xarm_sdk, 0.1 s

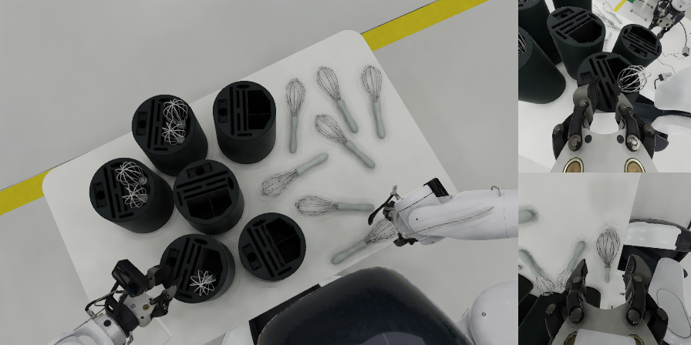R 183 -319 88, 1 -7 -100, -99 -11 0, 68. L 290 203 239, 31 -83 -46, -87 -44 23, 21. Camera 225 34 1227, 19 -9 -98, -42 -91 0
right.set_servo_cartesian([183.4, -319.1, 87.5, 179.8, -4.0, -83.6])
right.set_gripper_position(477)
left.set_servo_cartesian([290.2, 203.3, 239.1, 153.8, -59.1, -40.0])
left.set_gripper_position(147)

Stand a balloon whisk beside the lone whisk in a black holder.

right.set_servo_cartesian([182.3, -319.9, 86.4, 179.8, -4.0, -83.6])
right.set_gripper_position(479)
left.set_servo_cartesian([288.4, 204.2, 235.2, 153.9, -58.5, -40.2])
left.set_gripper_position(152)
